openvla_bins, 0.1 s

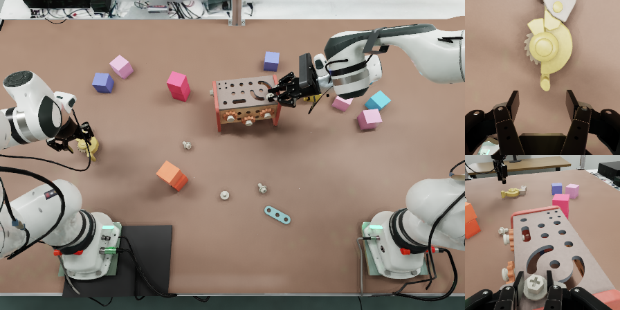R 142 -218 1010, -85 13 51, 8 -92 38, 32. L -553 -31 1007, -4 46 89, 86 -44 26, 63. Camera 1040, 0 -35 -94

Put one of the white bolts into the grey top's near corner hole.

128 128 128 128 128 128 134 128 128 128 128 128 128 179
